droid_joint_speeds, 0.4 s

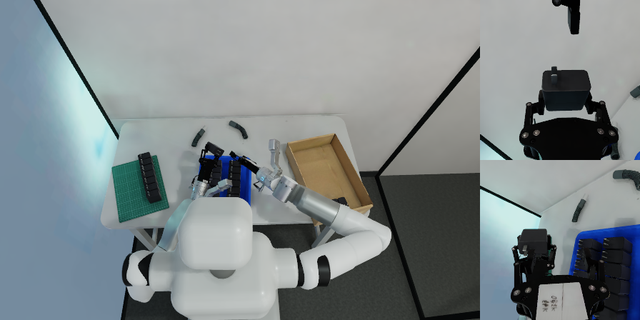R joints 48 58 -63 -126 121 -5 -30, 463 -36 241, 73 62 -30, 22 -62 -76, 70. L joints 1 16 29 -103 53 3 24, 499 76 232, 87 -26 41, 22 -53 -82, 56. Camera -164 -40 1218, 53 0 -85, 0 -100 0

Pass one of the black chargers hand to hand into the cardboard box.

[-0.26, -0.12, 0.12, 0.09, 0.04, -0.23, 0.56, 0.00, -0.35, 0.06, 0.09, 0.15, 0.21, -0.10, -0.14, 0.39]
